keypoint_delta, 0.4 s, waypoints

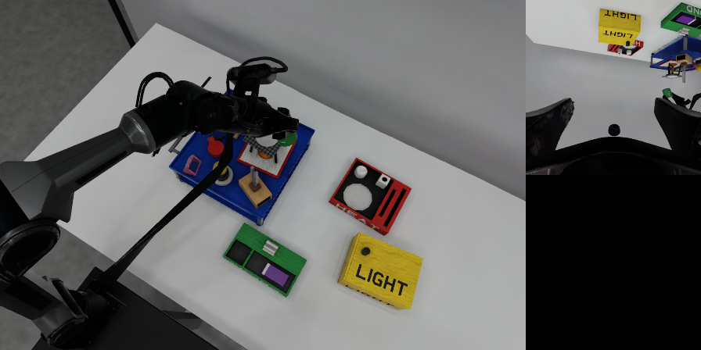R 186 513 -193, 27 42 87, -96 7 27, 99. L 38 555 344, 58 74 33, -80 45 39, 39. Camera 835, 0 92 39, 100 0 0

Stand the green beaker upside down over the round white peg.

L521497476556481431491507478
